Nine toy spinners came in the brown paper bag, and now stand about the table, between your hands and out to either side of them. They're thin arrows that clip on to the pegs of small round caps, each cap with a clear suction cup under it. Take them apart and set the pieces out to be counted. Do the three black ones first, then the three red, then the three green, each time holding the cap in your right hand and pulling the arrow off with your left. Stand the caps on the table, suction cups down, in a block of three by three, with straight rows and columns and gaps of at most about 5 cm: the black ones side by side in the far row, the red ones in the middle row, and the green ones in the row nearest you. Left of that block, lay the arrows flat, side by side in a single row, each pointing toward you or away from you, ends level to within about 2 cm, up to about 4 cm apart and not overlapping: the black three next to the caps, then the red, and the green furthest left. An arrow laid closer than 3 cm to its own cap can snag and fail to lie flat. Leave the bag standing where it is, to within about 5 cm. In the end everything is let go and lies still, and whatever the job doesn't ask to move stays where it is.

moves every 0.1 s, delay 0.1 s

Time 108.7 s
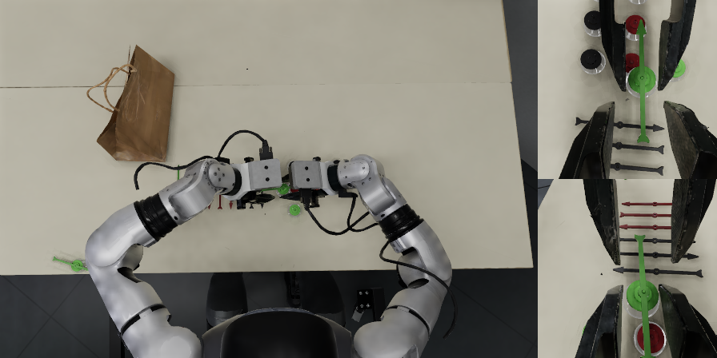C580 R503703278419558489488502599023e563670242 L501699278560580504511497401033e442656247

R497497501
R498498501
R498498500
hold
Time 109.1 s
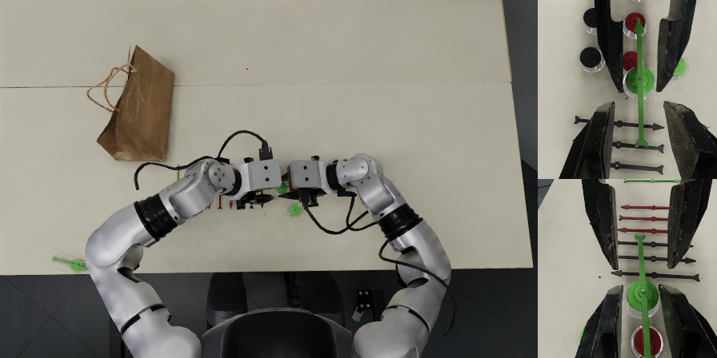C580 R503702278419558490488501599023e562670242 L501700278560580504511497401033e442656247

hold
hold
L500500500500500500467
L500500500500500500467
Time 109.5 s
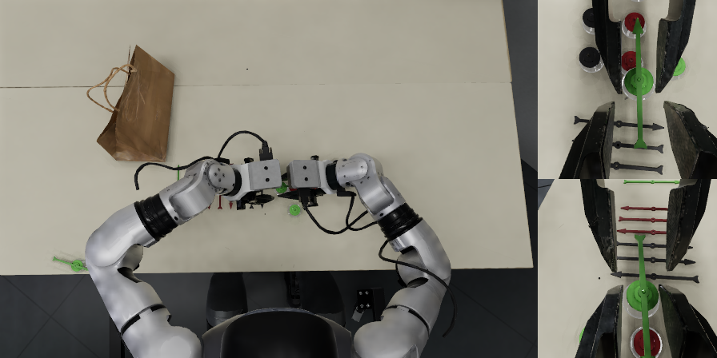C580 R503702278419558490488501599023e562670242 L501700278560580504511497401020e442656247

L500500500500500500480
hold
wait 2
L500491501
L500481500
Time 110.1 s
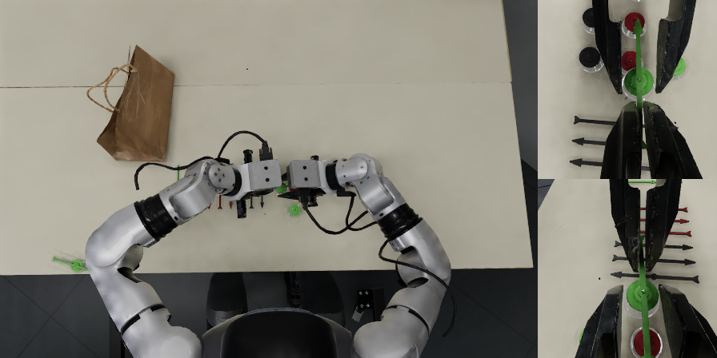C580 R502702278419558490488501599023e563669242 L501699278559580504511497401003e441655247

R508499501 L491476500
R519500502 L484474499
R524500501499507499490 L476484498500497499498
R524501499499512500490 L475491497500493498498
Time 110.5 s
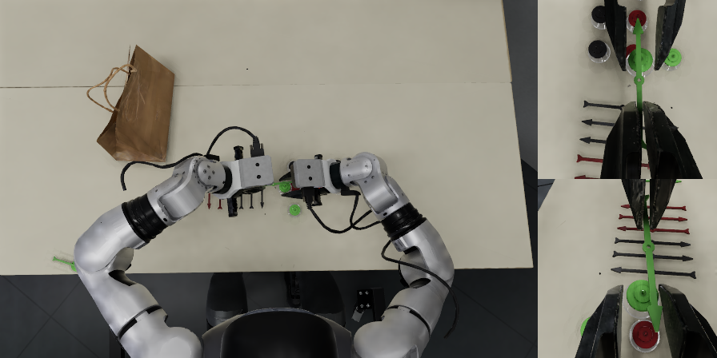C580 R507702279419558491489501599023e565669240 L495693278558581506514497401003e438652245

R519501495500520501490 L477498497501485497498
R514499494501526501490 L479503498501478497498
R512498492501532501490 L478504499501470497498
R511496492501534501490 L474504500502464497498
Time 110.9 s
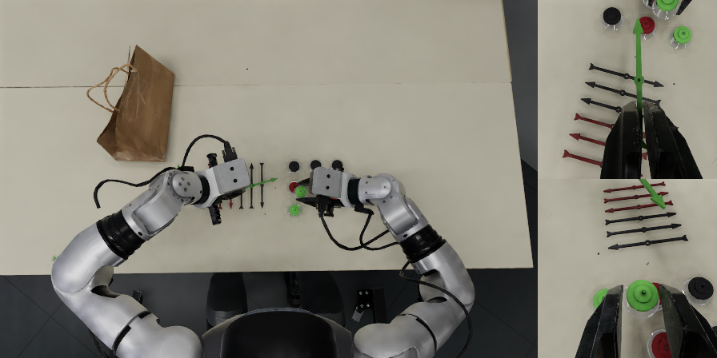C580 R513704276420558514518502598023e572669230 L486695277556581520538497407003e431653237

R513496492501535501490 L470504500502460497498
R514496493502535500490 L469503500503458497498
R515497493502534499490 L468503501503457497498
R514498493501532499490 L468503501504457497498
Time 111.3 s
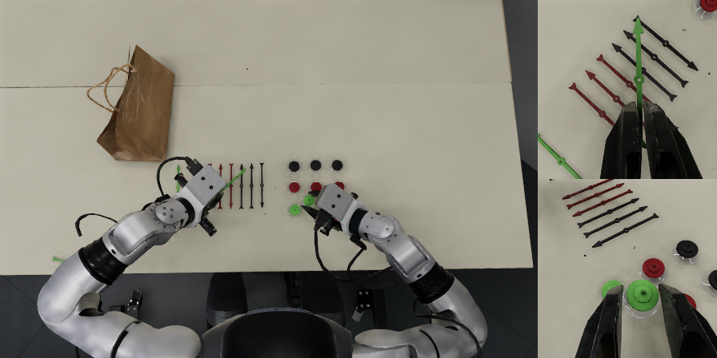C580 R518704273433558546557502582023e575672217 L473700276538580546578499437003e426656227

R513499493501528499490e490516471 L469504502504458497498
R512501492500524499490e488516474 L470505502504460497498
R511507494500520499490 L473505502503465498498
R509512495500516499490 L476506501503470499498
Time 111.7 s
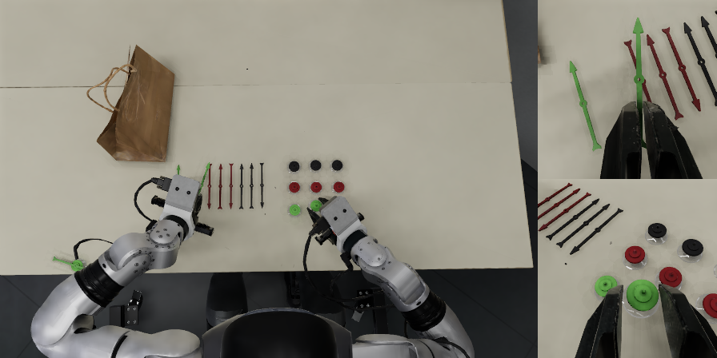C580 R522704271450558565580501561023e572677208 L462703275513578561598500480003e425659219

R505520497500510499490 L484515502502478499498
R501524499500505499490 L489524502501485499498
R501524499 L493525502501492500498
R499521497 L494522501500496501498
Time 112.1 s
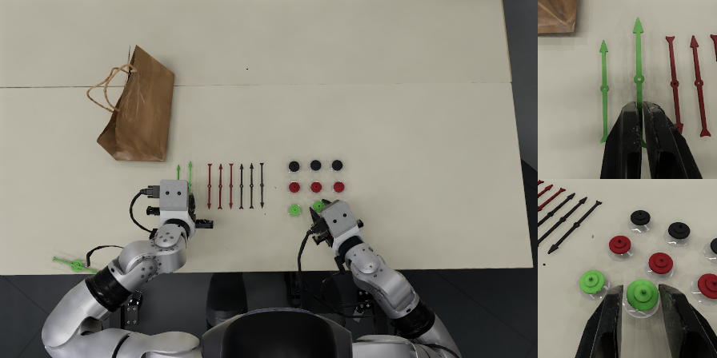C580 R523709272457557570585500553023e569680205 L458709276500577564600499501003e426664217

R499514496 L497513500
R499509495 L498507499
R500505495 L499504498
R499504495 L500503498
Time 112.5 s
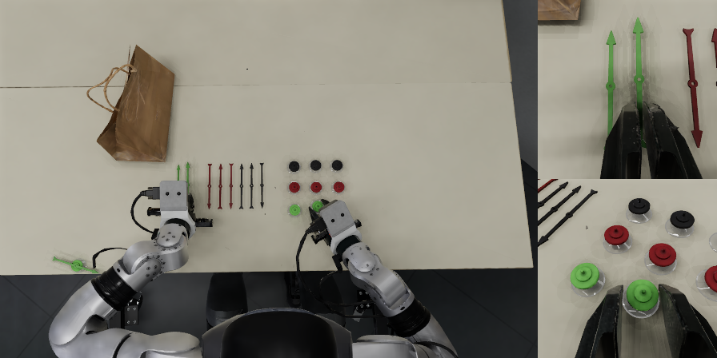C580 R523712272457557570585500552023e569680205 L457711277499576564600499502003e427666217

R499504495 L500503497
R500505495 L500502497
R500504496 L501501498
R500502498
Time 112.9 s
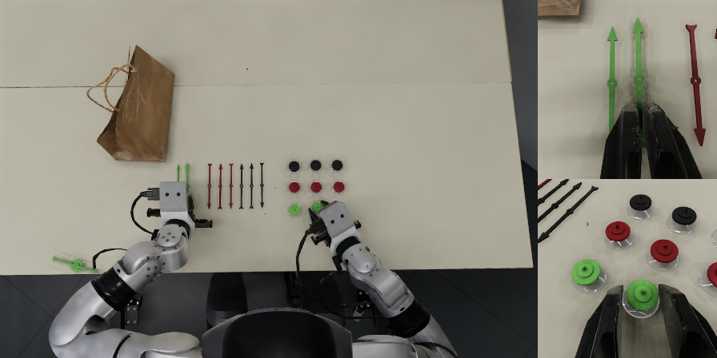C580 R523712272457558569585500553023e569680204 L457712276499577564600499502003e427666217

R500502498
R500501499
R500501499
hold
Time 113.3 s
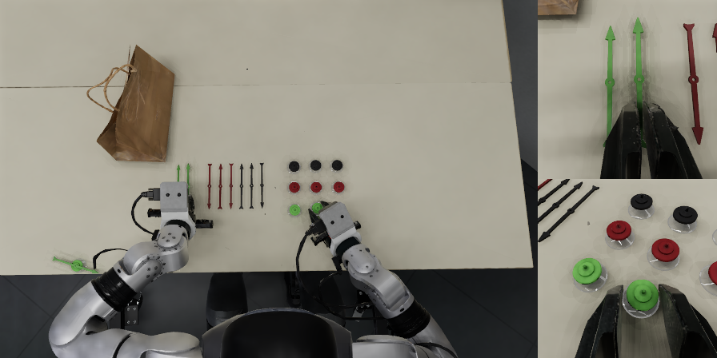C580 R523712272457557570585500553023e568680204 L457712276500577564600499502003e427666217

hold
R500501499499500499516 L500500500500500500514
R500501499499500499516 L500500500500500500510
R500501499500500500513 L500500500500500500506
R499498501
R499498502
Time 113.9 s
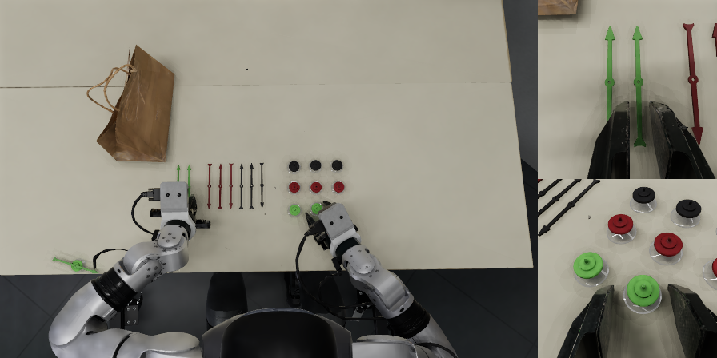C580 R523713271457558569585501553037e568680204 L457712276500577564600499502012e427666217

hold
hold
R502488499 L499487497
R503478496500499500500 L498474493500499500500
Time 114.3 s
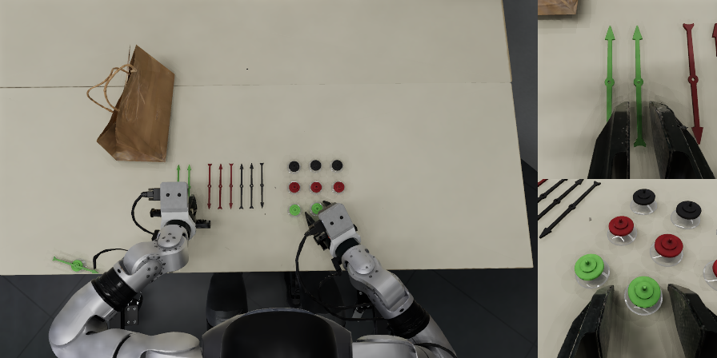C580 R523713271457558569585500553037e569679204 L457711276499577564600500502012e426665216

R501473498500491500500 L483470485503487500500
R499477500500483500500 L471475480505476499500
R496484507500471500500 L457480477508464500500
R494489511499464501500 L450480479511459502500
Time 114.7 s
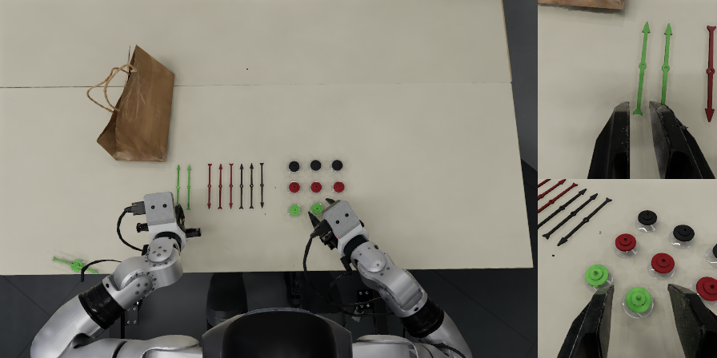C580 R522704271445558560573500568037e573675210 L448704268483576563597501525012e424660210

R495494515499461501500 L444484475511455503500
R495497514499460500500 L441485474510455504500
R497499513499460499500 L439488466506455502500
R499500512499461499500 L438490458502456499500
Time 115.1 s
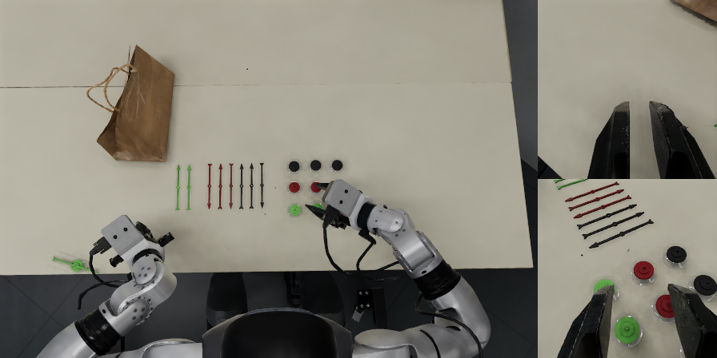C580 R518701276422556526532500595037e575669224 L429701256448570549570502571012e424657200

R501502510498466499500 L445495456498463494500
R502503508498471499500 L454497461498470490500
R504504506499480498500 L468501475500480491500e514513465
R504503506500486498500 L477504484500488494500
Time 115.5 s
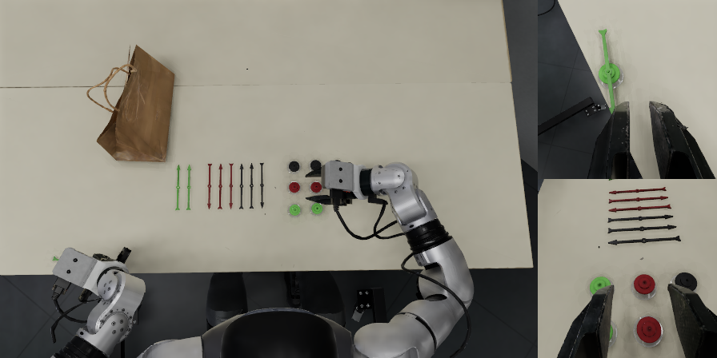C580 R517701279418557495495501600037e569668236 L413701240441577523536499593012e425653190

R505500505501493499500 L487504491498496499500
R503497505 L493502494
R503496504 L496499497
R501495504 L497500498
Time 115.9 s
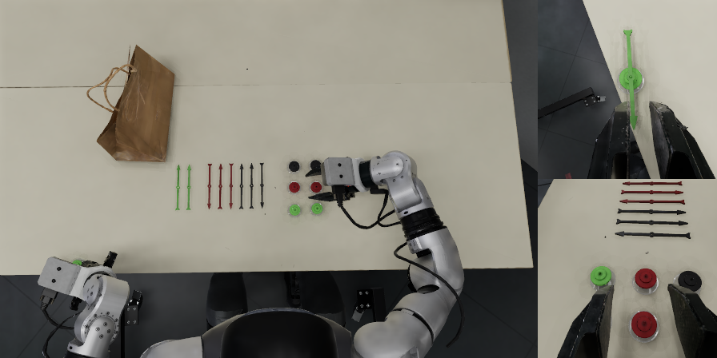C580 R518703279419558489488502599037e567668239 L410702238442578522534499594012e429659185

R501495504 L497500498
R501495504 L497501497
R501495504 L498500498
R501496504
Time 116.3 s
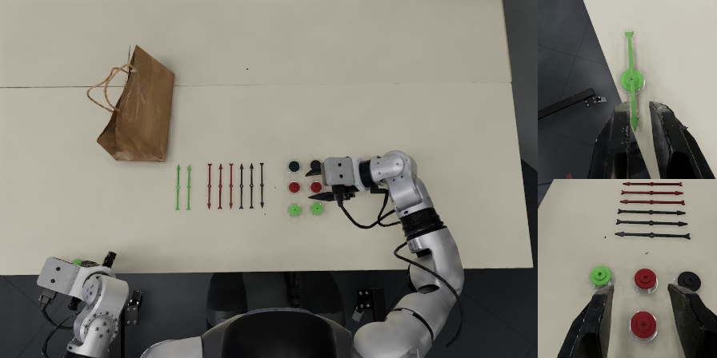C580 R518702280419558489488501599037e567668239 L410702238441578521533499594012e429659185

R501497502
R500499501
hold
hold
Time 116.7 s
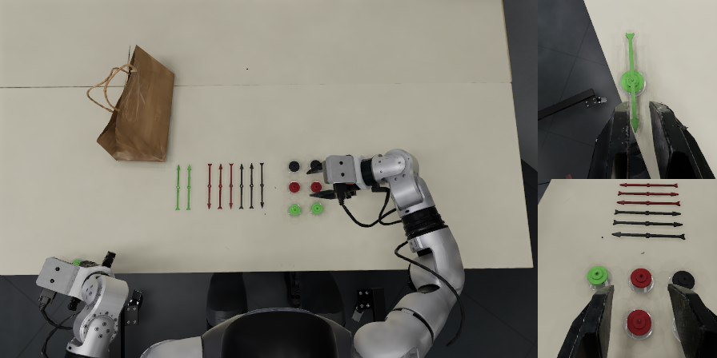C580 R518702280419558490488501599037e567668239 L410702238441578521533500594012e429659185

hold
L497511500499500499514
L495521500499500497514
L495526499498500497508
L497523498498500497500
